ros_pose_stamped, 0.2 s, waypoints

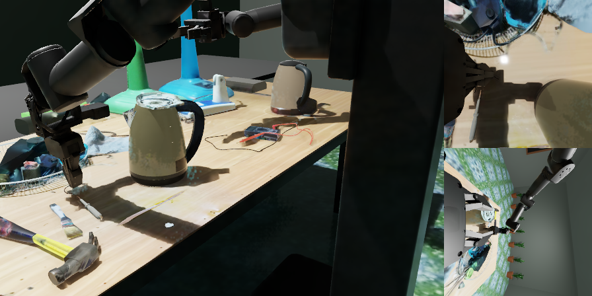R 373 25 349, -18 98 -9, 98 18 1, 49. L 386 420 27, -1 -14 -99, -100 8 0, 0. Camera -443 951 436, 55 -76 -33, -81 -59 0
right_pose: {position: {x: 0.3735, y: 0.0254, z: 0.3493}, orientation: {x: -0.471, y: -0.567, z: -0.434, w: 0.518}}
right_gripper: {position: 0.0490}
left_pose: {position: {x: 0.3861, y: 0.4201, z: 0.0274}, orientation: {x: 0.676, y: -0.734, z: 0.047, w: 0.053}}
left_gripper: {position: 0.0004}

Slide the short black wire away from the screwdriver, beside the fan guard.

right_pose: {position: {x: 0.3736, y: 0.0253, z: 0.3494}, orientation: {x: -0.471, y: -0.567, z: -0.434, w: 0.518}}
right_gripper: {position: 0.0500}
left_pose: {position: {x: 0.3942, y: 0.4120, z: 0.0302}, orientation: {x: 0.740, y: -0.669, z: 0.055, w: 0.048}}
left_gripper: {position: 0.0000}
